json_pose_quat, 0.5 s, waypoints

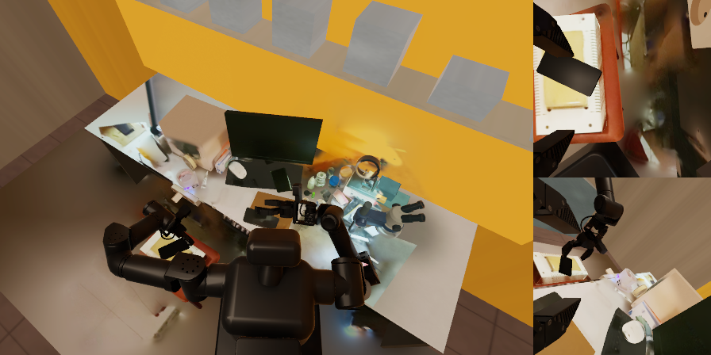R 393 70 179, 24 93 -29, 66 -38 -64, 100. L 313 468 -87, 0 1 -100, -55 -84 -1, 108. Camera -182 -6 1334, 53 3 -85, 4 -100 -1
{"right": {"position": [0.393, 0.070, 0.179], "rotation": [0.509, -0.771, -0.228, -0.308], "gripper": 0.100}, "left": {"position": [0.313, 0.468, -0.087], "rotation": [0.003, -0.958, 0.286, 0.000], "gripper": 0.108}}

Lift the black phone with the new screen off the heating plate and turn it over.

{"right": {"position": [0.373, 0.137, 0.187], "rotation": [0.640, -0.666, -0.242, -0.299]}, "left": {"position": [0.289, 0.573, -0.147], "rotation": [0.002, -0.869, 0.494, 0.001]}}
